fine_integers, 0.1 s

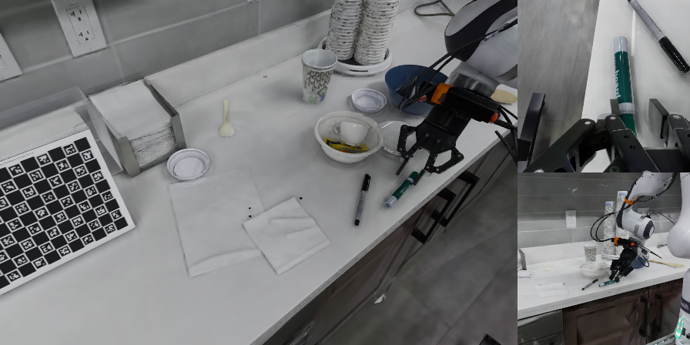R 455 29 20, -7 66 -75, 99 11 0, 35. Camera 268 605 579, 52 -43 -74, -63 -78 1
45513,2915,2022,-16884,-18773,-6450,3492

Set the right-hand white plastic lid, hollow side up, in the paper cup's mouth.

45353,2883,2309,-16911,-18744,-6469,3392
